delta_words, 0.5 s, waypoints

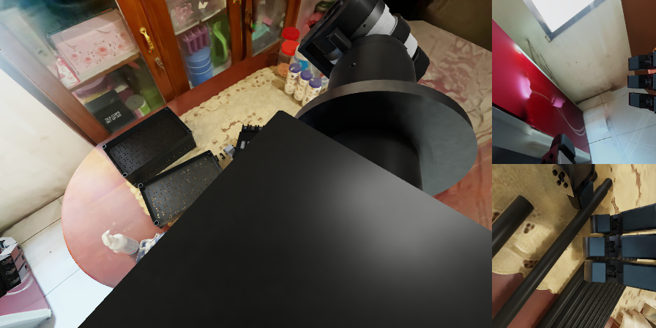R 4 893 539, 10 99 8, -76 13 -64, 12, tips -109 -71 126, -96 -95 123, -65 -103 118, -43 -121 111. L -755 719 -4, -95 32 6, 11 14 98, 114, tips -112 42 144, -162 175 129, -136 197 129, -109 215 122. Base. Head -52 62. Camera 908, 0 88 47, 100 0 0

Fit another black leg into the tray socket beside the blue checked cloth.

R right 1 up 25 tipaway 0 close 1t500500500i500500500m500500500r500500500 L left 1 up 6 tipaway 0t500500500i500500500m500500500r500500500 B500500500 E501500
